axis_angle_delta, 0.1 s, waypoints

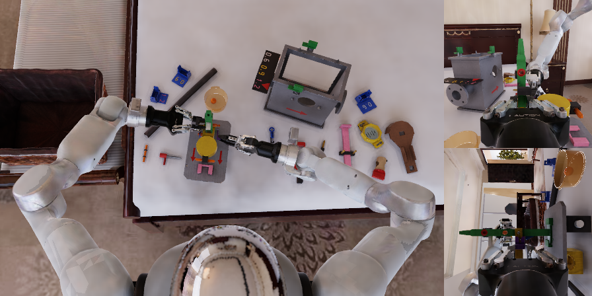R 458 -1 121, 26 97 1, 0 1 -100, 19. L 491 40 148, -9 -98 -17, -100 9 -2, 16. Camera 51 11 1278, 31 -1 -95, 0 -100 1

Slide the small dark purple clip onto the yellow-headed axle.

right position: 0.4 0.6 0.3; rotation: -0.23 -0.61 -0.75 0.2; gripper: 0.0
left position: -0.1 0.0 -0.2; rotation: 0.75 0.47 -0.47 0.2; gripper: 0.0
